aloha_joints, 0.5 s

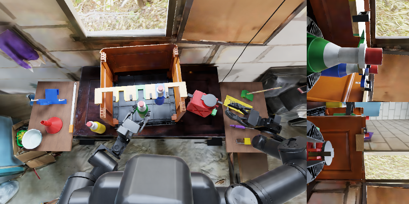R joints 116 -112 -44 -71 -132 -75 91, 361 -381 205, 42 90 7, 91 -43 0, 33. L joints 30 30 -22 -137 10 9 6, 364 52 216, 86 -49 -9, -50 -87 0, 54. Camera 150 -1 1049, 28 1 -96, 0 -100 -1
[0.526, 0.522, -0.379, -2.388, 0.167, 0.154, 0.107, 0.57, 2.029, -1.957, -0.762, -1.244, -2.296, -1.309, 1.597, 0.35]

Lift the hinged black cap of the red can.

[0.404, 0.485, -0.361, -2.335, 0.217, 0.220, 0.067, 0.13, 1.938, -2.005, -0.679, -1.294, -2.181, -1.325, 1.423, 0.36]
